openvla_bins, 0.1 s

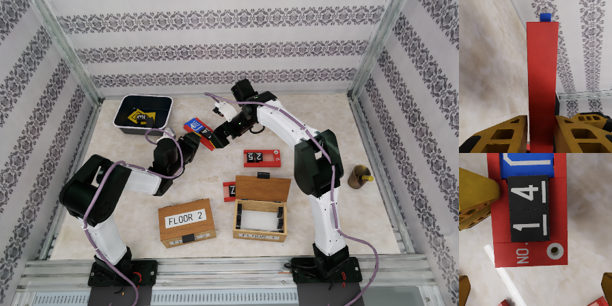R -21 -58 955, -55 36 75, 57 -49 66, 92. L -114 -52 977, 45 -58 68, 31 -61 -73, 16. Camera 893, -3 -56 -83

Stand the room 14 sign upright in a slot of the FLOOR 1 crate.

125 128 131 128 128 128 253 128 128 128 128 128 128 0
